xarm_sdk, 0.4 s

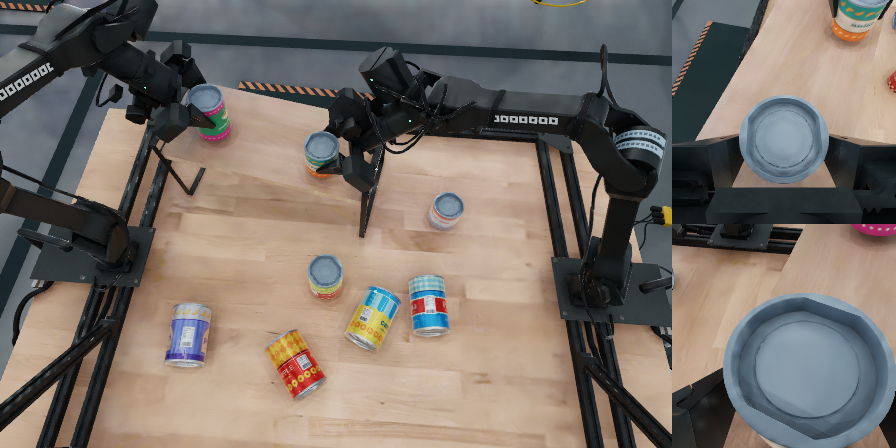R 164 67 186, -10 79 -60, 99 13 0, 61. L 232 279 210, 13 -62 -77, -98 -19 -1, 63. Camera -283 20 810, 45 2 -89, 7 -100 2
right.set_servo_cartesian([164.2, 67.3, 186.2, 179.8, -53.3, 97.6])
right.set_gripper_position(650)
left.set_servo_cartesian([231.7, 278.6, 209.5, -179.3, -39.3, -79.2])
left.set_gripper_position(676)

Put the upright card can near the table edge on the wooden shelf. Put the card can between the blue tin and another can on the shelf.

right.set_servo_cartesian([165.0, 67.4, 179.8, 179.8, -53.2, 97.7])
right.set_gripper_position(534)
left.set_servo_cartesian([233.4, 279.6, 199.3, -180.0, -39.3, -77.3])
left.set_gripper_position(557)
